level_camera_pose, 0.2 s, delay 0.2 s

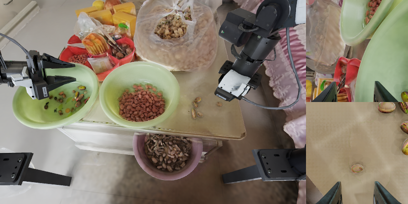R 233 385 269, -11 98 -17, -80 2 60, 35. L -239 328 305, 89 34 31, -17 87 -46, 40. Camera 437, 1 85 53, 100 -1 0
R558596317489598483420502560035 L440582326589534531483587454040

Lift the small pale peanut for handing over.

R558601317492598481411502545035 L438573327593516532493596472041
